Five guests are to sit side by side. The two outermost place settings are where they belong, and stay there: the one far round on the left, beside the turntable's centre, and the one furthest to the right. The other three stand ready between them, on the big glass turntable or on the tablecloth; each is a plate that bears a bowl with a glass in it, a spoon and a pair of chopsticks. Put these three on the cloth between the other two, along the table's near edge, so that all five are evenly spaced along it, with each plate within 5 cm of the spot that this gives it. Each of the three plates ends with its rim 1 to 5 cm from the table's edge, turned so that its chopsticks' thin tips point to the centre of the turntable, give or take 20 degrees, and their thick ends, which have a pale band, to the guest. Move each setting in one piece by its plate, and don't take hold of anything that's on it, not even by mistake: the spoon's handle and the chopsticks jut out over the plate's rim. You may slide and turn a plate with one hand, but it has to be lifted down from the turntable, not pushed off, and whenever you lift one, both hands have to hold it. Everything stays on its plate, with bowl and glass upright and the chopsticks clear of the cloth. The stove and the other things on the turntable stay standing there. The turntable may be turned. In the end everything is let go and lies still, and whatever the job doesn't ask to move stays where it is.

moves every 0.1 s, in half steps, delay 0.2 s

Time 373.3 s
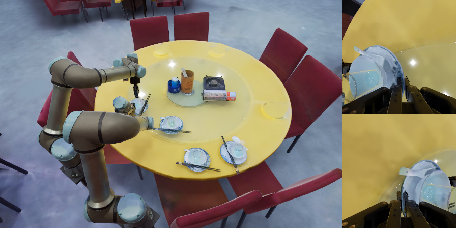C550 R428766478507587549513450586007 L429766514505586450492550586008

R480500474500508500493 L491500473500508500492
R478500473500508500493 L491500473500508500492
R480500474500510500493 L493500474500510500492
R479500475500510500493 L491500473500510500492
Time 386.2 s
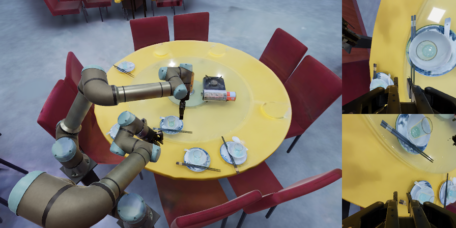C550 R479745404547587513584451524019 L509740447493587451511550586020

R527516491499506502500 L530514488
R529516489500506500500 L530514488500496500500
R529516492499508502500 L530514488
R529514489500508500500 L531514489
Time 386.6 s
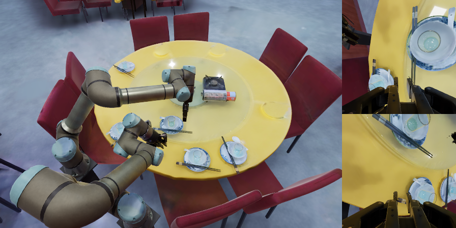C550 R484748402547588511585452521019 L514742445493587450510550586020

R527514491499506502500 L529514489500498500500
R527514491500506500500 L528514487
R526518493500506503500 L527516488
R527520491502508501500 L528518487498498499500
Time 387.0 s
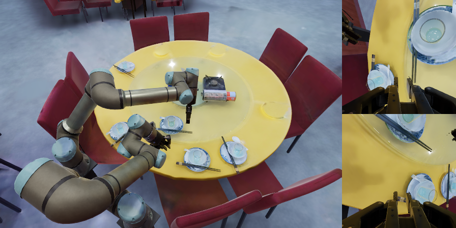C550 R489750400547588509586452517019 L520745443494587451509550586020

R527520491502506501500 L527518488
R527518491500506500500 L526518487
R526518493499506502500 L527518488500498500500
R527518491499506502500 L528518487
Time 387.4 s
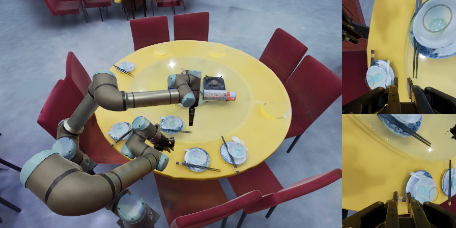C550 R494754399546588508587453514019 L524748441495587450508550586020

R525518491499506502500 L528518487
R516512492 L517512491
R514512496500504500500 L513512493
R515514497500504500500 L512512491
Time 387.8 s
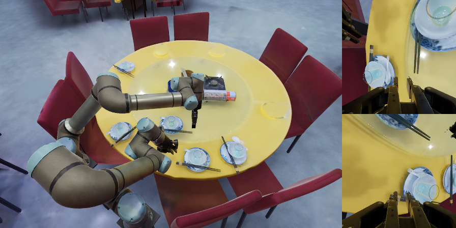C550 R499757397546589505588454511019 L529751438495587450508550586020

R518516496502506501500 L516516490
R517516495 L516514490500498500500
R514514496 L515514491
R512514497499502502500 L512512491
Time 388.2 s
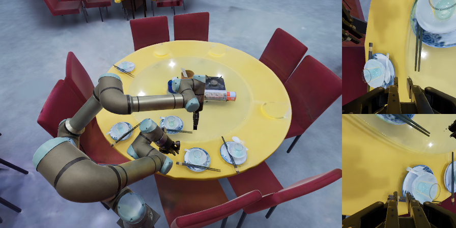C550 R501759396546589504588454508019 L531753437496587450508550586020

R512510497 L511512493
R511508499499504502500 L509510495
R510508497 L509508495
R507508498 L507508495
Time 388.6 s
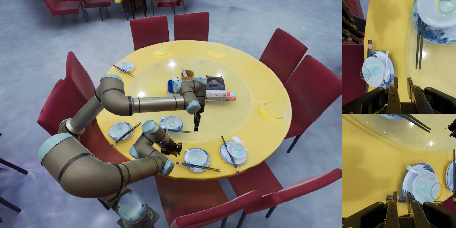C550 R504761396545589504589455507019 L533755436496587450507550586020

R508508499 L505508494
R506508499 L504510495
R506508499 L502510494
R504506498 L504508495
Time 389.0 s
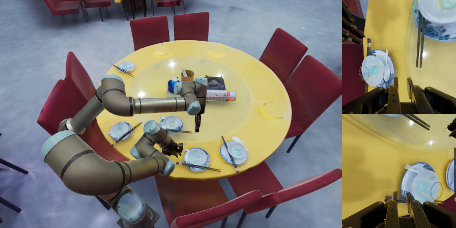C550 R505763396545589503589455506019 L534756435496587450507550586020

R506506499 L502508494
R503506500 L502506497
R503506500 L502506497
R503504500500502500500 L502506497
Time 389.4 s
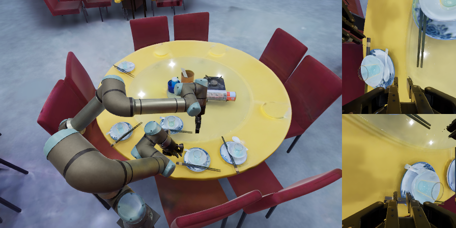C550 R506764395545589503589455506019 L534758434496587450507550586020

R503504500 L502506497
R506504499 L501506496
R506504499 L501506496
R506504499 L501508496
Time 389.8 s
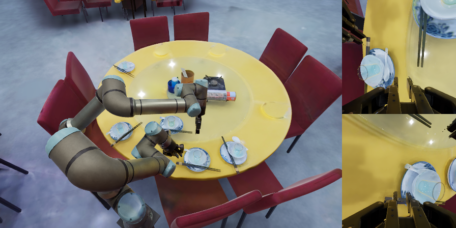C550 R506765395545589503589455506019 L534758434496587450507550586020

R503504500 L502508497
R503504500 L502508497
R503506500 L502506497
R503504500 L501504498
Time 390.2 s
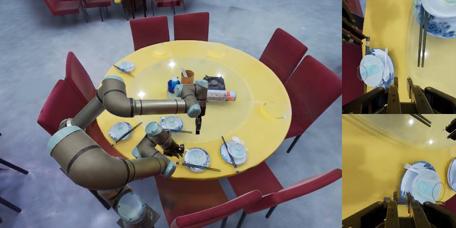C550 R507765395545589503589455506019 L535759433496587450507550586020

hold
hold
hold
hold
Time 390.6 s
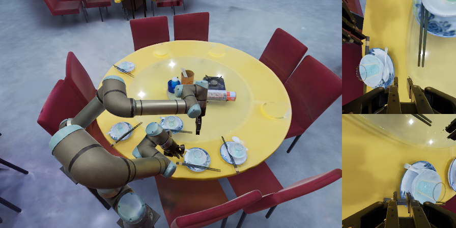C550 R507766395545589503589455506019 L535760433496587450507550586020

R504508501
R510518500
R509516502
R508516499
R509516502
R510518500
R509516502
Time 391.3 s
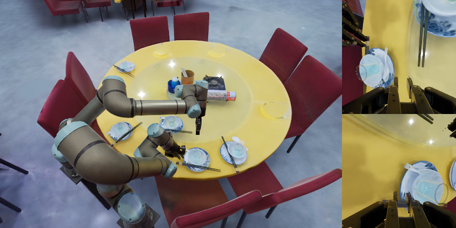C550 R509769395545589503589455506019 L535760433496587450507550586020

R507514501
R509516502
R507512501
R506512499
